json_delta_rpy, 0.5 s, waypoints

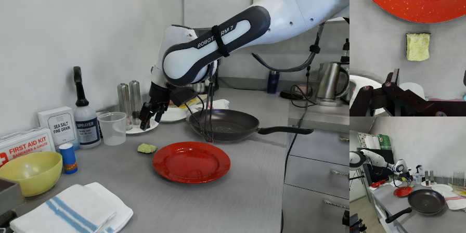R 840 40 116, 36 4 -93, -4 100 3, 84. Camera 422 594 387, 47 -82 -33, -87 -49 -2

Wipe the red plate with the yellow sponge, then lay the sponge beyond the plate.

{"arm": {"position": {"x": -33.9, "y": -5.9, "z": 7.5}, "rotation": {"roll": -2.0, "pitch": 1.3, "yaw": 0.9}, "grip": 1.00}}
